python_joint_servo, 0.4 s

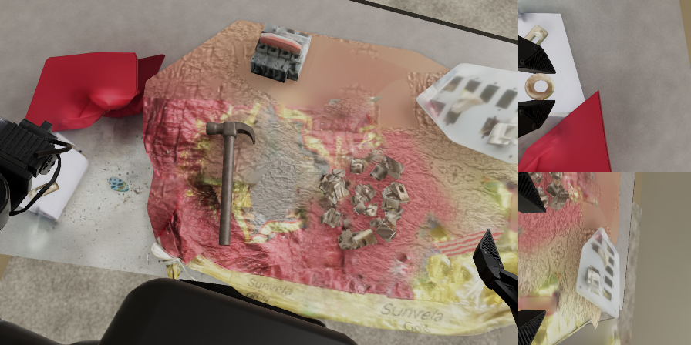R joints 20 -8 -30 -152 10 67 53, 380 -342 186, 80 20 -57, 25 -97 1, 103. L joints -90 101 -135 -143 131 -52 72, 227 481 75, 10 40 -91, 99 -13 5, 32. Camera 150 -1 859, 24 10 -97, 37 -93 0
right.servo_j([0.355, -0.137, -0.519, -2.656, 0.177, 1.176, 0.919])
right.gripper.move(0.103)
left.servo_j([-1.569, 1.766, -2.357, -2.498, 2.279, -0.910, 1.254])
left.gripper.move(0.032)

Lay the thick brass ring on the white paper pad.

left.servo_j([-1.561, 1.687, -2.423, -2.456, 2.329, -0.980, 1.172])
left.gripper.move(0.000)
